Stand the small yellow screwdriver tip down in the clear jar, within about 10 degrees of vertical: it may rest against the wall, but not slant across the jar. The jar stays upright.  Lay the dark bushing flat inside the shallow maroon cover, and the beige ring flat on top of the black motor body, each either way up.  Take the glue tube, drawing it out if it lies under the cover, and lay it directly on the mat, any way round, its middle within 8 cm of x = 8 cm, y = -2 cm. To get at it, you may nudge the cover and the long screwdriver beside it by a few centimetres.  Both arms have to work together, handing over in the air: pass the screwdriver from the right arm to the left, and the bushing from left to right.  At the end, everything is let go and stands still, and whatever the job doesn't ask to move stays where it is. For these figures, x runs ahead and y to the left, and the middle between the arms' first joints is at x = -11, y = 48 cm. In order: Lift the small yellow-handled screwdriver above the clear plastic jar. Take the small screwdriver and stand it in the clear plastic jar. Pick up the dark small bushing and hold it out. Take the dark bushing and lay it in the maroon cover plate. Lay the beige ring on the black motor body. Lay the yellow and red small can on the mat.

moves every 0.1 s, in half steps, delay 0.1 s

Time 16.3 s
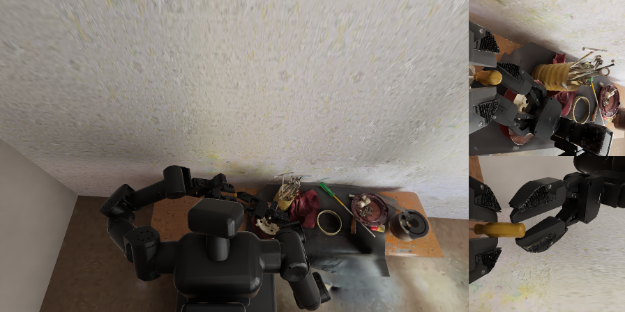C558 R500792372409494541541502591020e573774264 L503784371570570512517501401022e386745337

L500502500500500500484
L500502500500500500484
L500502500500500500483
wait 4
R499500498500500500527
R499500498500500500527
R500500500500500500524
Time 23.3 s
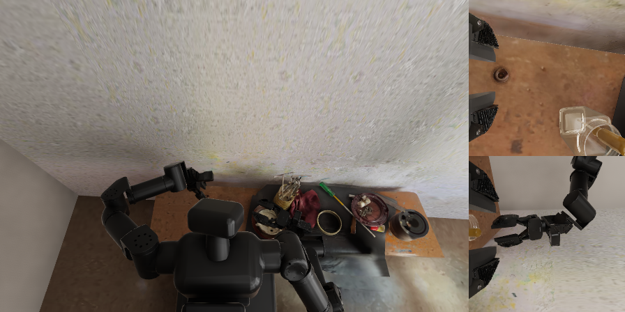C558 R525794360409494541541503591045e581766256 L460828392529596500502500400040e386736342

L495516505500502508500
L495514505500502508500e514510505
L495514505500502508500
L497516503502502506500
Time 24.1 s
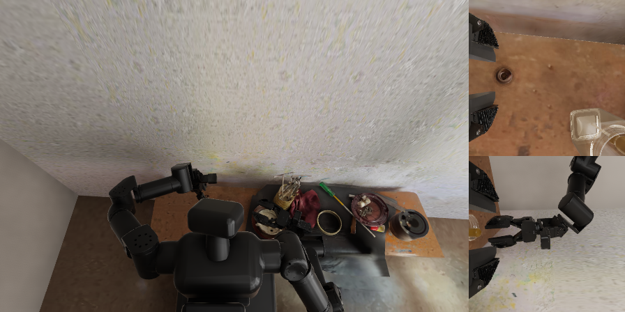C558 R525794360409494541541503591045e581766256 L460833392521598499499499400040e390738345

L497498505
L497498505
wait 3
L502516499500500500506
L503534497500500500506
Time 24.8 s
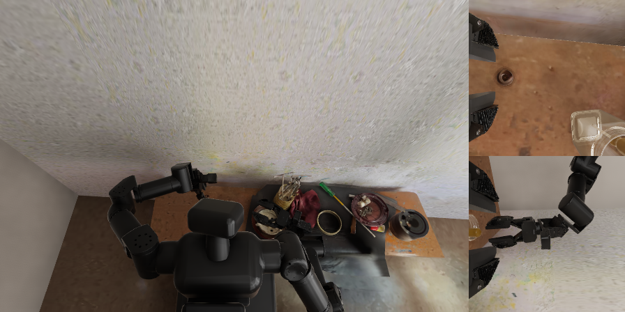C558 R525794360409494541541503591045e581766256 L459833394521598500499500400041e391739345

L506544492498500501505
L506540490
L505532495
L503520495
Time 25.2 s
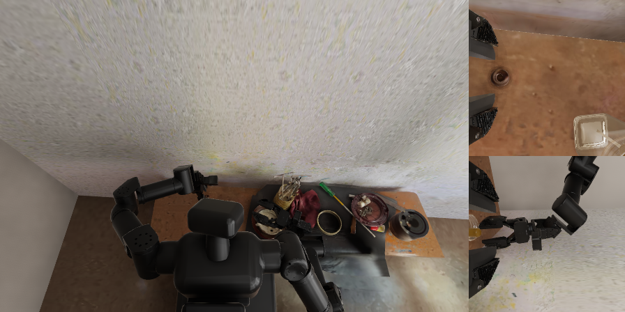C558 R525794360409494541541503591045e581766256 L460840393520598500499500400045e393741345

L503516495
L505516496
L505520496
L505518496
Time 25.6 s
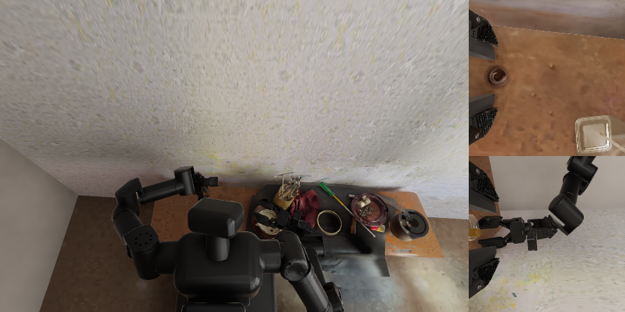C558 R525794360409494541541503591045e581766256 L461843393520598500499500400045e394743345

L505518496
L505516496
L503510495499500498460
L501506496499500498460
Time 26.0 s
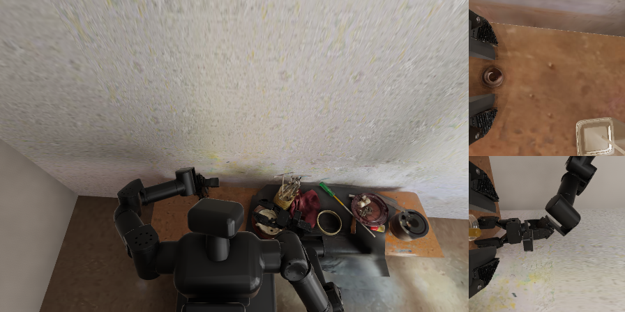C558 R525794360409494541541503591045e581766256 L461845393521598500499500400042e395744345

L499502498500500500463
L501502496500500500477
L501502496500500500476
L501502496500500500476
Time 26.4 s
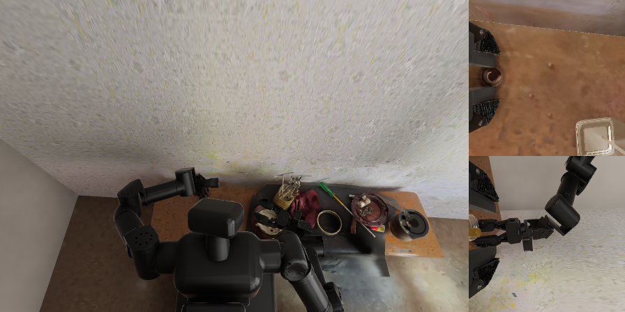C558 R525794360409494541541503591045e581766256 L461846393521598500499500400025e394744344

hold
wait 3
R496498499495498504500 L498472499499500496490
R491494498488498508500 L494442500500500492490
R489494497488498508500 L494434510504500491490
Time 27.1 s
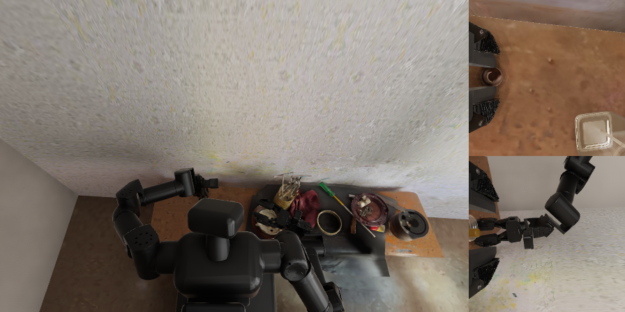C558 R525793361409493541541506591045e582765256 L461843391522597499499499400025e392743343

R484492496482496511500 L499430513507500479490
R483490498478494517500 L504426505506500469490
R485492498482496511500 L496442507506498476490
R484492496480496512500 L509446495506500476490
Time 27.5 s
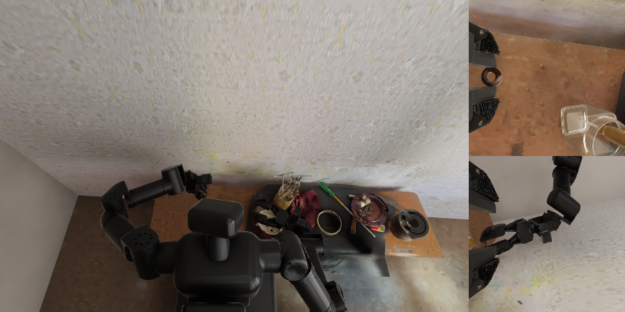C558 R522792360409490540537522590045e584764256 L460829392538592502499503400025e381738337

R482488497476494517500 L521436486505502467490
R484494496482496511500 L512450492504500476490
R483492498482496511500 L516454489504498478490
R483488498476496517500 L533444478506500469490
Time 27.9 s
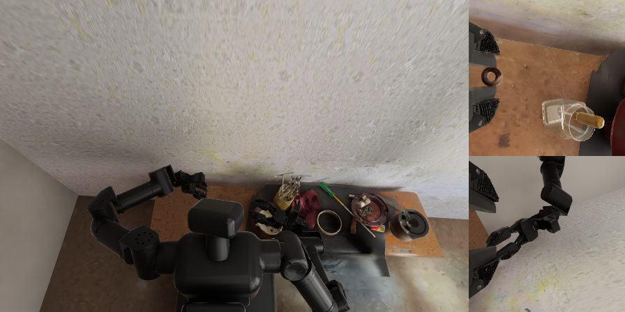C558 R520790360409487539532537587045e586763256 L463820389553585504500505400025e375736330

R485492498482496511500 L522456481504500476490
R484492496482496511500 L521458480504500478490
R482490497478494517500 L534446474507502471490
R484494496480496512500 L527456478504502476490
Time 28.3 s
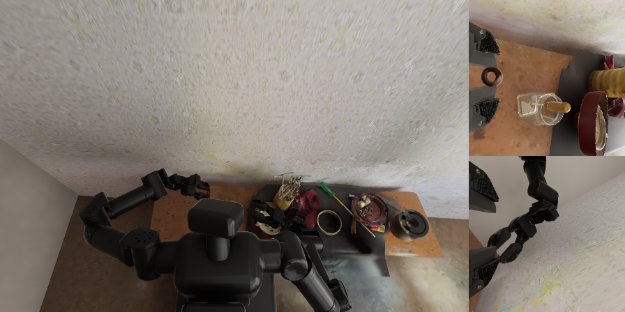C558 R517788360409484539525552581045e587762257 L469811385568573507500509400025e370734324

R485492500480496512500 L523458479504500476490
R483488498477494515500 L533446476506500469490
R485492498482496511500 L525458478504500476490
R485490498483496513500 L525458477504500476490
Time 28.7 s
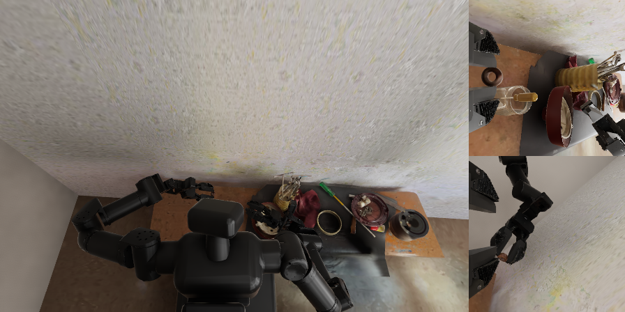C558 R514785359410481539517567572045e589762258 L476801379581558508502511401025e367733317

R483488498478496517500 L532446474507500471490
R485492498482496511500 L525458477504500476490
R483492498482494511500 L527458476504500476490
R481490499477494515500 L532448474504500470490
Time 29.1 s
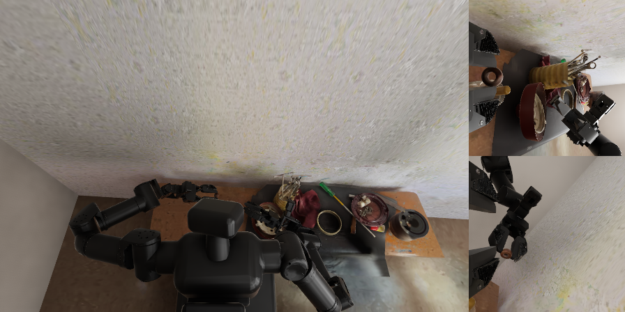C558 R511783359411477540508578562045e589762259 L481791374590542510504515401025e365733314

R485492500482496511500e492508502 L527458476504502476490
R485490498482496511500e492508500 L525460477502500477490
R486486502478496517500 L530450475505500472490e503522482
R488490501483496513500 L525460477504502476490e505522486
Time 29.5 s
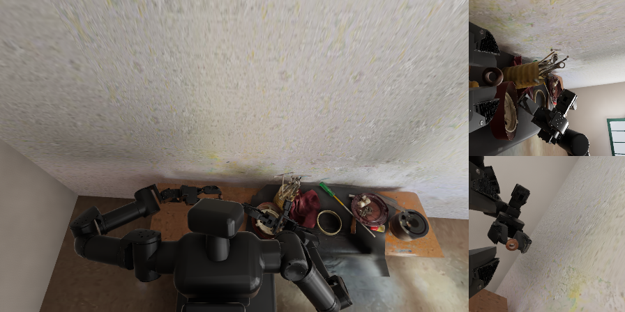C558 R509781359412474540497587550045e588763259 L487782369597523510507516402025e365735311

R487494499484498511500 L523464479504500478490
R487494499484498511500 L520464484505500480490
R487494499486496510500 L522468481503502482490
R490494501488496508500 L517474487502500485490
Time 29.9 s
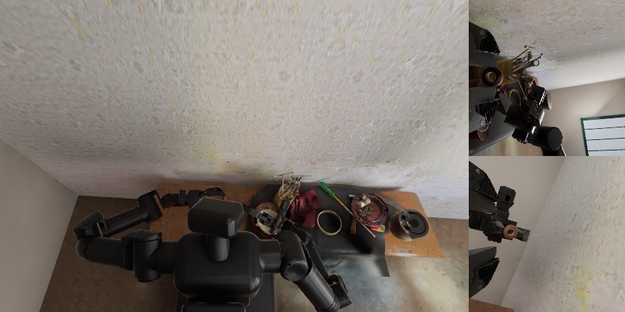C558 R507780358413472542490591540045e588763260 L492775365599509510508517402025e366738310

R492498500491498505500 L512482490501500489490
R489496499486498508500 L505492496
R485492498481496514500 L502496501
R485492498483496513500
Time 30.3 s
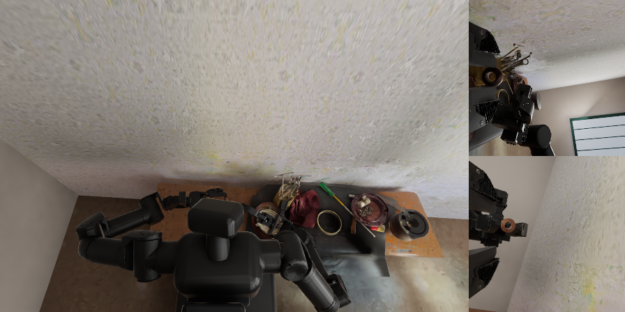C558 R505778358414471543483594530045e588764261 L493773363599505510509517402025e367740310

R492496500490498507500
R492496500491498507500
R490496501488498508500
R487496499486498508500
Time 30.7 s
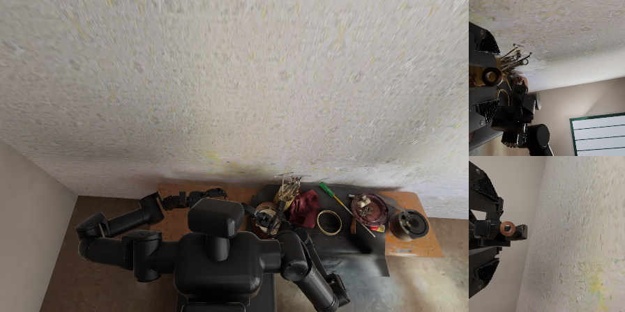C558 R503777359416470544478595522045e587764261 L493773363599505510509517402025e367740310

R489494499486498510500
R491496498490498507500
R494500500
hold
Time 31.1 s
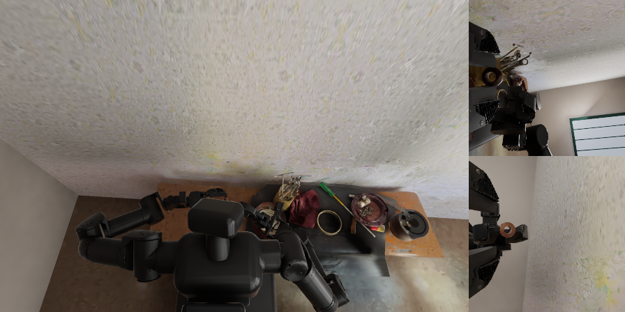C558 R502776358416469546473595515045e587765261 L493773363599505510509517402025e367740310

hold
hold
R482494509501498502494
R471488516500500500494
R471486516500500500495
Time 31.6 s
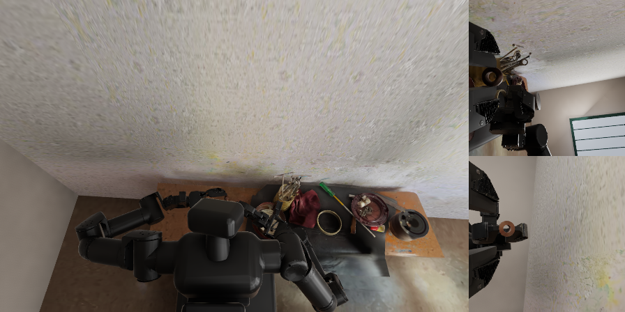C558 R500776359416470545473595515043e586766262 L493773363599505510509517402025e367740310

R477488513
R480490512
R484492509
R488492508
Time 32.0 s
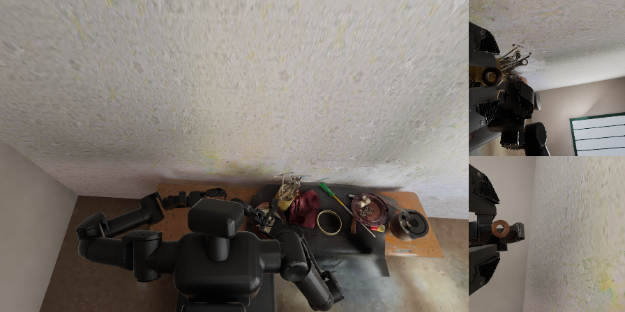C558 R495774362416470545473595514040e583768264 L493773363599505510509517402025e367740310

R490494507
R490494507
R489494505
R489494505
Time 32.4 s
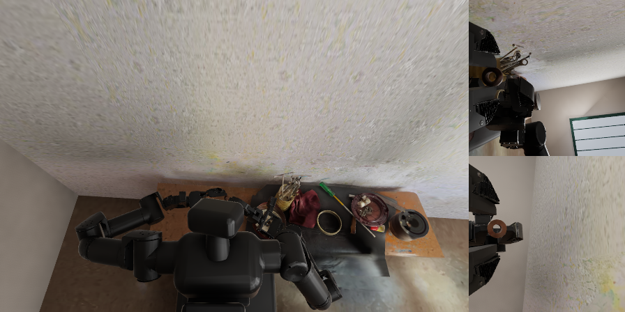C558 R493773363416470545473595515040e582769265 L493773363599505510509517402025e367740310

R491496505
R497496503500500500460
R499498502500500500460
R501498502500500500468
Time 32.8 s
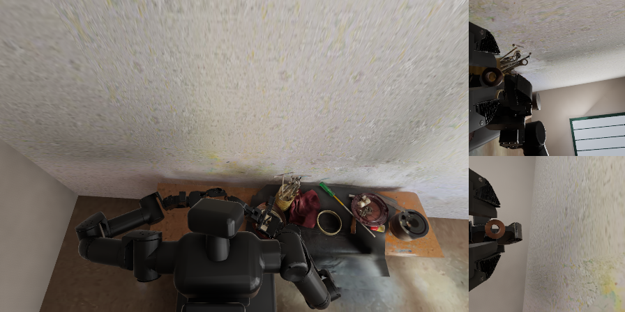C558 R492773364416470545473595514028e582770265 L493773364599505510509517402025e367740310

R500500500500500500476
R500500500500500500476
R500500500500500500476
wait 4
L500500500500500500518
L500500500500500500518
L500500500500500500517
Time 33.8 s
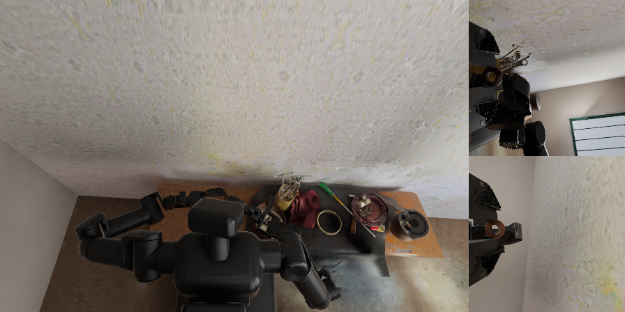C558 R492773364416470545473595514024e582770265 L493772364599505510509517402030e367740310

L500500500500500500508
hold
hold
hold
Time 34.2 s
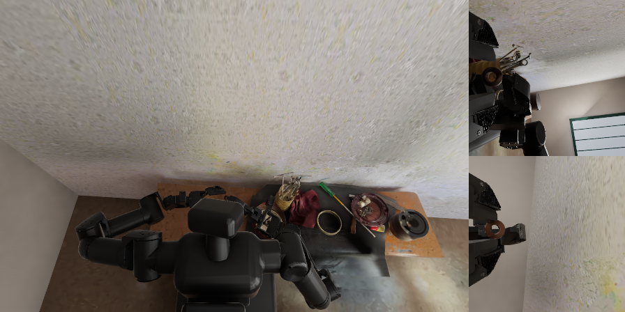C558 R492773364416470545473595514024e582769264 L493772364599505510509517402041e366739309

hold
R520508490 L479500498
R538514479 L457498495
R558520478496504495490 L439502498
R564516478492508492490 L435502497
R570508483488512487490 L434502500
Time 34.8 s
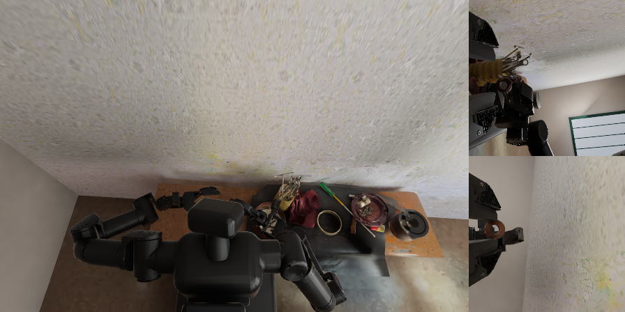C558 R502775360417472548475596513024e587763260 L483772362599504509509518402041e364735306

R570504485487514483490 L432502500
R571502487487514483490 L432502502
R571502487485514483490 L432504502
R571502487485514483490 L432504502
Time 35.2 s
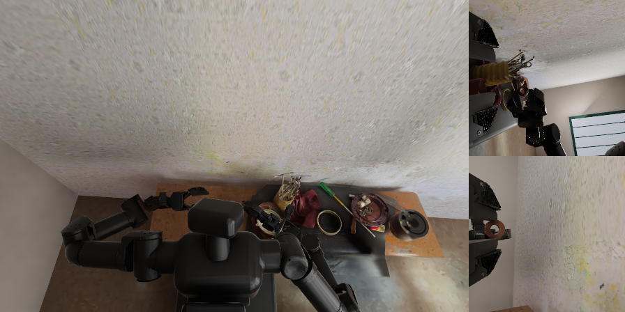C558 R516775357420486558487599505024e592752250 L470771362599504509509518402041e361729303

R571502487487514483490 L432504500
R571502487487514483490 L432504500
R573502486487514483490 L432504500
R573502488487514483490 L432504502
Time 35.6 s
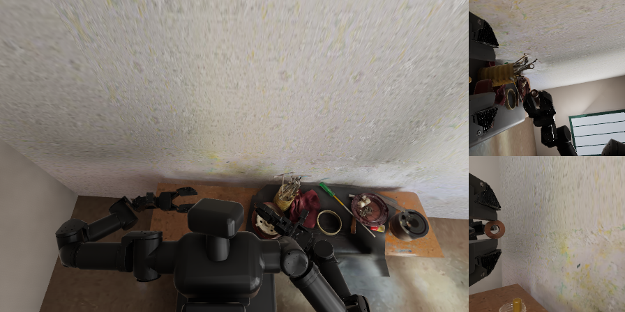C558 R530776355425501566498600496024e594740241 L456772362599504509508518402041e359725300

R572504488485514483490 L434504502
R572506490485514483490 L459504501
R572508490484514481490 L485504500
R573510492484514481490
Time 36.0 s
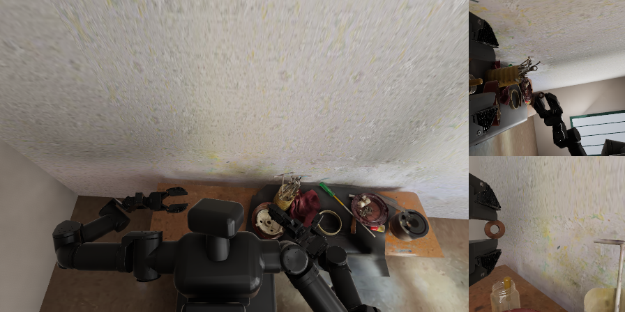C558 R544777353433517572508599485024e594729235 L448772363599505510509518402041e359722299

R573510494487514483490
R574512496487516483490
R574514496485516483490
R572514499485514483490
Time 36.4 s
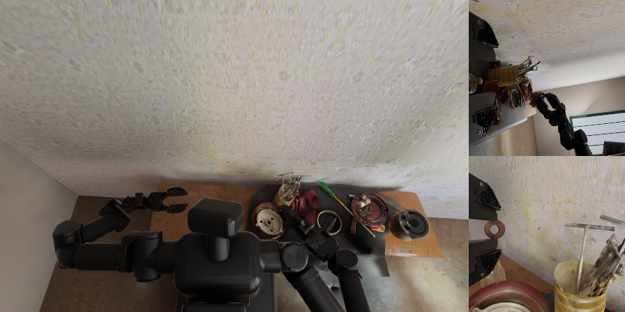C558 R558779353444531576517595474024e592722232 L448772362599505510509518402041e359722299

R573514501486514481490
R575518500486516481490
R573518501485516483490
R571518503485514483490
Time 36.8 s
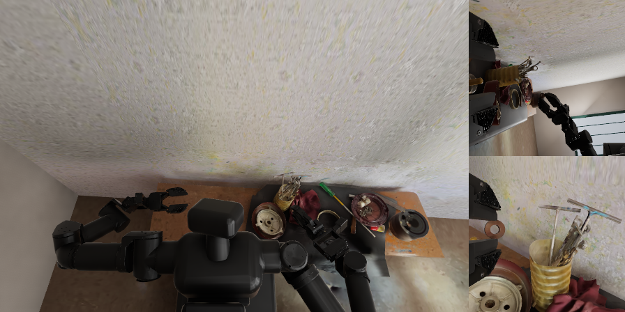C558 R572783353456545578525589462024e592717231 L448772362599505510509518402041e359722299

R573518502485514483490
R572520505485514483490
R570522505487514483490
R569520508487514483490
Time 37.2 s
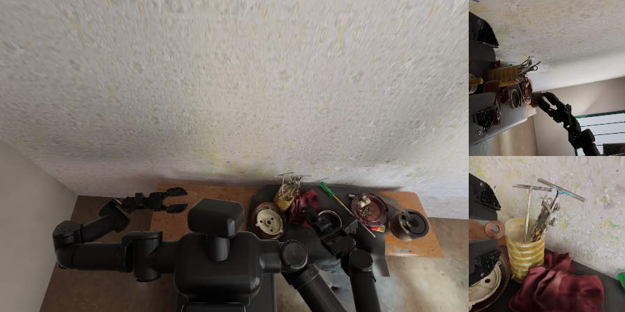C558 R585787354468556576530582452024e594715231 L448772362599505510509518402041e359722299

R568522506486514485490
R569522508486514485490
R571524507487514483490
R569522508487514483490
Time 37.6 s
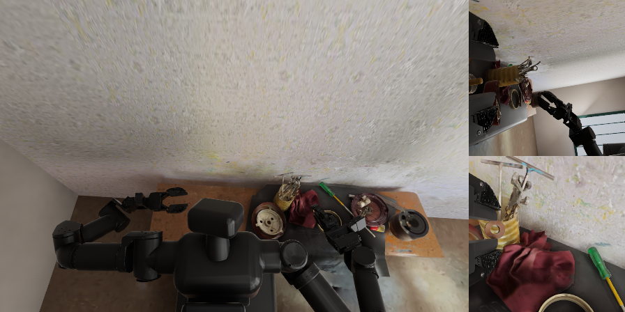C558 R601792355485568572533572439024e597714234 L448772362599505510509518402041e359722299

R569520510487514483490
R568520512487514485490
R567520510487514485490
R567522508486514485490
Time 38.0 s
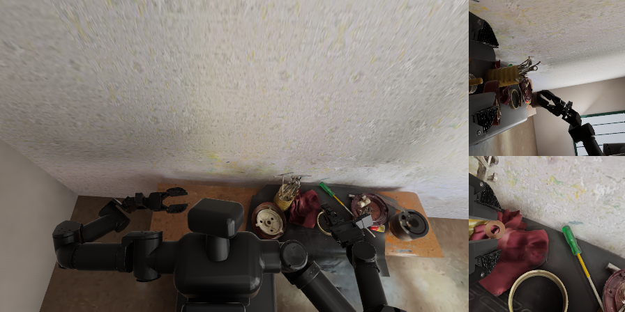C558 R614797357500575566534562429024e601715238 L448772362599505510509518402041e359722299

R567522508486512485490
R567522510487512483490
R569524508487514483490
R565524509486514485490
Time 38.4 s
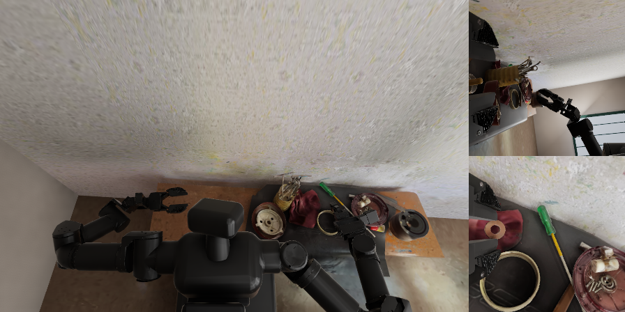C558 R628801359515581557533550420024e606716244 L448772362599505510509518402041e359722299

R567524508486514485490
R567522508487514485490
R566524507487514485490
R567524508486514485490
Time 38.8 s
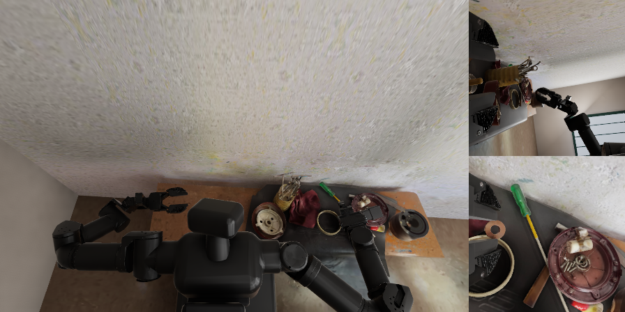C558 R642806360529584547530539413024e611717253 L448772362599505510509518402041e359722299

R569524508485514483490
R569524508485514483490
R568526504486514485490
R568524506487514485490
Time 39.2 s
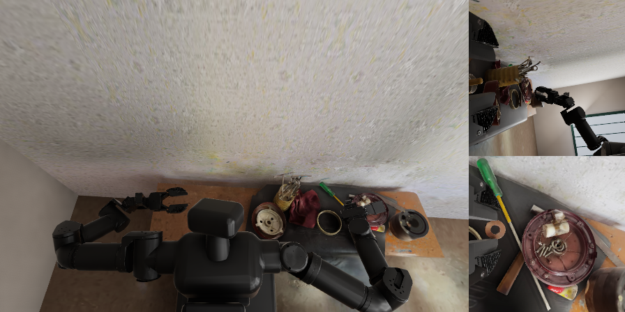C558 R653810362541584536525528407024e615718262 L448772362599505510509518402041e359722299

R570524505485514483490
R568524506485514483490
R568524506485514483490
R565522501486514485490
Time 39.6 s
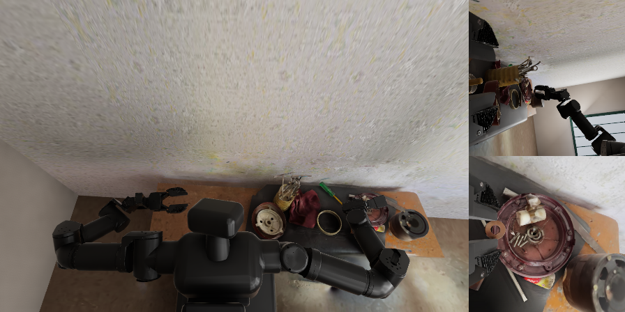C558 R668815363554581522517515403024e620717278 L448772362599505510509518402041e359722299

R554518502488512487490
R546514500491510490490
R527508499494504493490
R525504499496504495490
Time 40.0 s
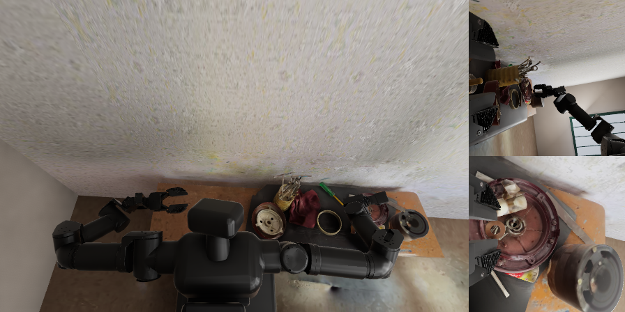C558 R677818364561578513511507401024e621715290 L448772362599505510509518402041e359722299

R523508500495504495490
R523506502494504493490
R518506499496504495490
R515506496497502497490
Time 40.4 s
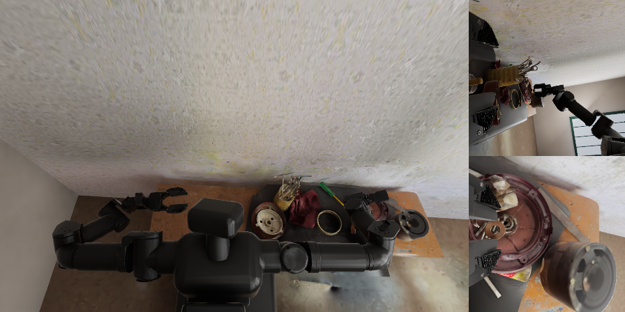C558 R681819365563577509509505400024e621714297 L448772362599505510509518402041e359722299

R513506496497502497490
R513506496497502497490
R512504499497502497490
R514504498495502497490
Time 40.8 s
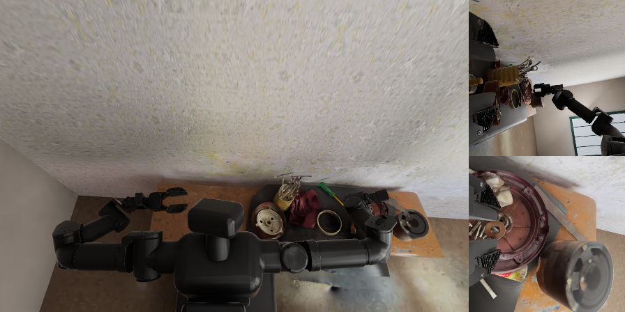C558 R683820365565576507507503400024e620714300 L448772362599505510509518402041e359722299

R508502500
R504502499
R501502496
R501502498
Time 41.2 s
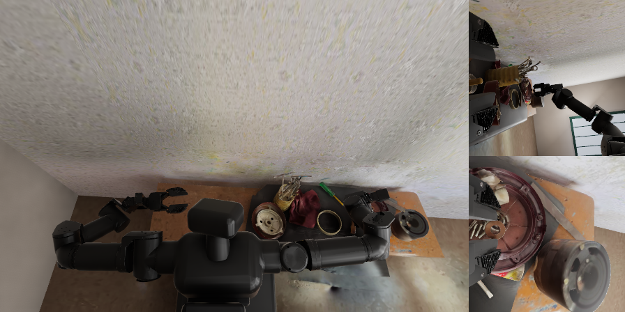C558 R684820365566575506507502400024e620713303 L448772362599505510509518402041e359722299

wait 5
R515510500500496500490
R530520502500492500490
R545526498498490499490
R551528498498490499490
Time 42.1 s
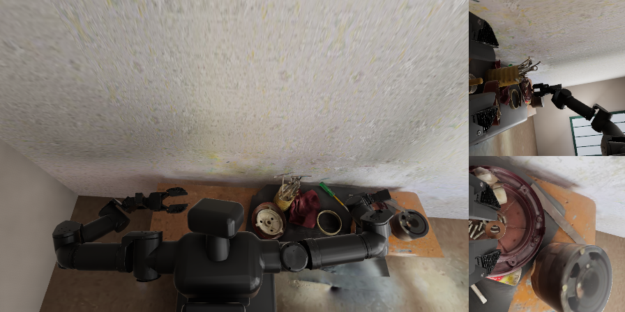C558 R688824366565576509512502401024e619714307 L448772362599505510509518402041e359722299

R553530496498490499490
R548528495498490499490
R533518493496494499490
R524518496498496499490
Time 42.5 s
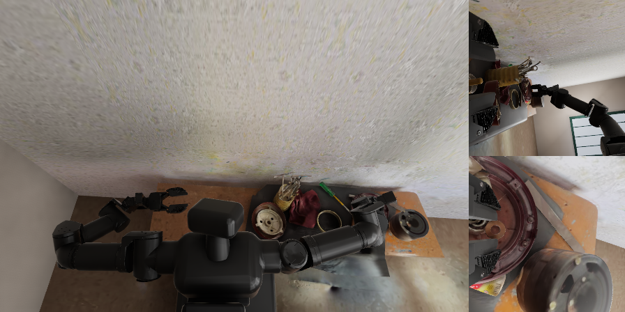C558 R696830365564576512518501402024e617718314 L448772362599505510509518402041e359722299

R517522502e493530510
R515522500e493532506
R510512499500500500490
R505510503
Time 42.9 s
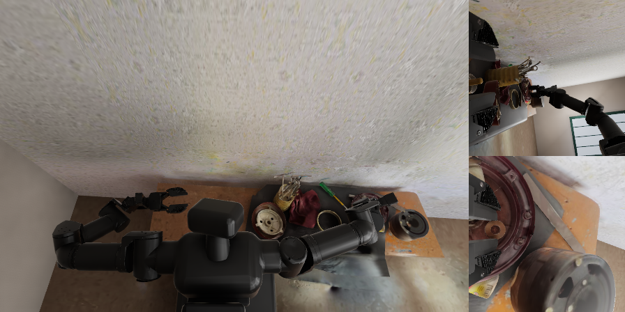C558 R699834366564576513520500402024e615722316 L448772362599505510509518402041e359722299

R503512503
R502512501
R502510501e498518494
R502510501e500518492
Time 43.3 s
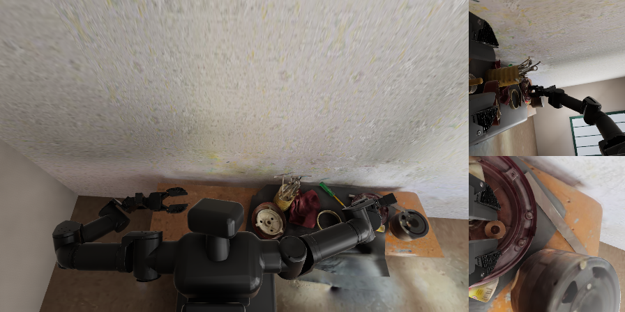C558 R699836366564576513521500402024e614725317 L448772362599505510509518402041e359722299

R502510499
R504508499
R499506504
R499504502500500500514
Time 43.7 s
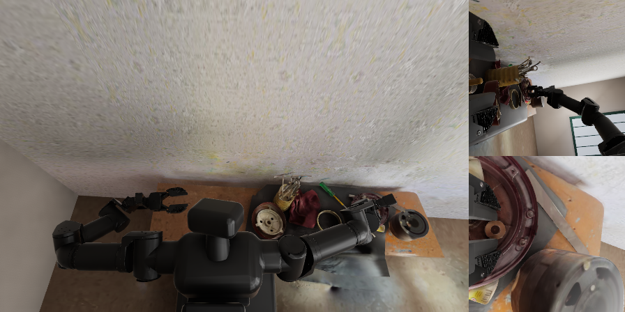C558 R700837366564576513520500402024e613727317 L448772362599505510509518402041e359722299

R496504501500500500509
R496504501501500502508
hold
hold
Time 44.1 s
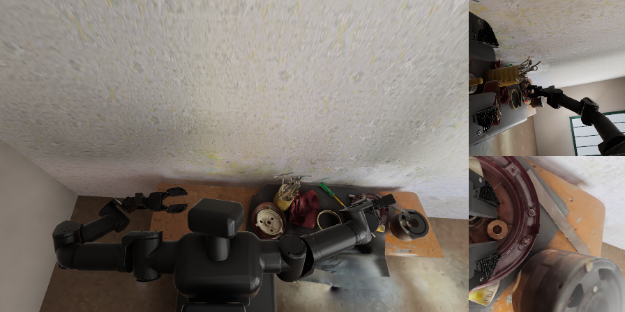C558 R700838366564576513520500402032e613728317 L448772362599505510509518402041e359722299

hold
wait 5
R495472497
R489444497
R482426497
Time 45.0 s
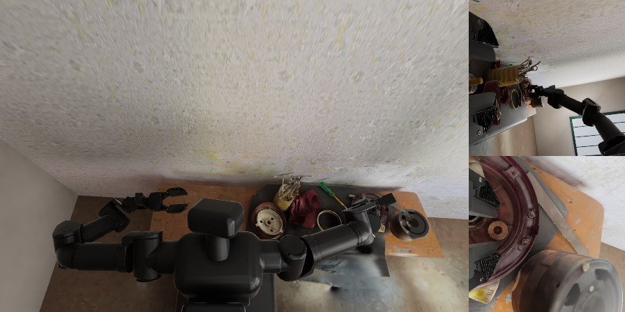C558 R700832365564576513520499402032e616723312 L448772362599505510509518402041e359722299

R469428500
R453450496
R440468492504500501500
R430492486
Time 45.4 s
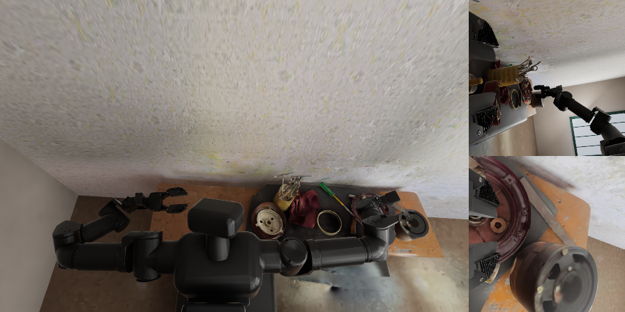C558 R692821362565575513520499402032e620715300 L448772362599505510509518402041e359722299

R430506480502498499500
R433514477
R433518469
R437518466499500498500
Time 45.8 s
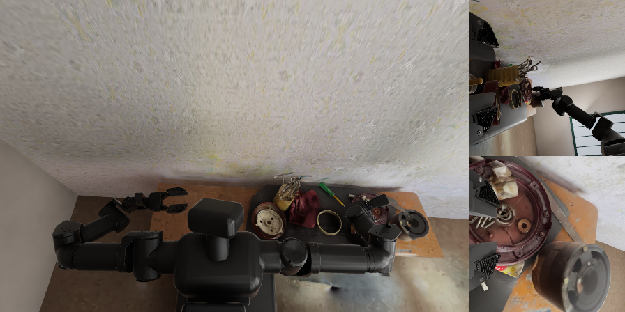C558 R680823359565574514521501402032e621714292 L448772362599505510509518402041e359722299

R435518468
R433520467
R437518466
R437518466498500499500
